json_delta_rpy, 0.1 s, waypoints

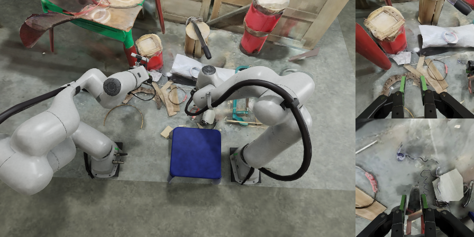R 326 -130 79, -5 3 -100, -49 -87 0, 32. L 359 181 327, 64 -21 -74, -31 -95 0, 30. Camera -232 3 1274, 35 0 -94, 4 -100 2

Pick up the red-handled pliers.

{"right": {"position": {"x": -0.2, "y": -0.2, "z": 4.9}, "rotation": {"roll": -0.2, "pitch": -0.4, "yaw": 0.0}, "grip": 0.00}, "left": {"position": {"x": 0.5, "y": -0.5, "z": -0.3}, "rotation": {"roll": 0.3, "pitch": 0.1, "yaw": 0.2}}}
